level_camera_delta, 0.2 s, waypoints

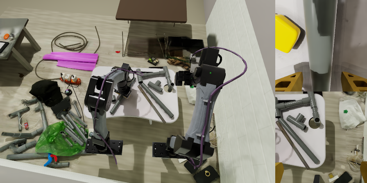R 239 624 399, 2 87 49, 100 1 -5, 93. L -101 926 481, -1 100 -3, 88 0 -48, 43. Camera 946, -1 88 48, 100 1 0

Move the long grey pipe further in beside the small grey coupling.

R500500500 L501423503502500499501
